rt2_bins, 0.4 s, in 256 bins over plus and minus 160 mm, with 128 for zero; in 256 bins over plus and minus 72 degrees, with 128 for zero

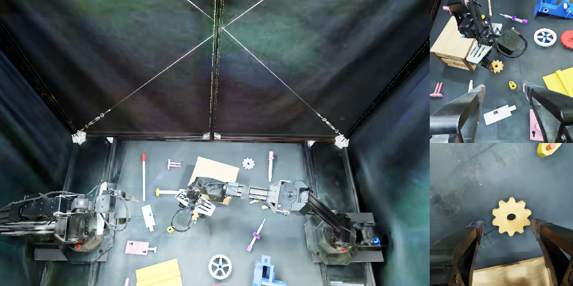R 83 67 32, -23 11 -97, 47 88 -1, 58. L 36 248 263, 9 -83 -55, -99 -5 -9, 46. Camera -214 21 1231, 45 -3 -89, 0 -100 3

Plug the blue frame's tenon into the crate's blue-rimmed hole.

0 128 129 128 128 128 128 0 128 128 128 128 128 128 60
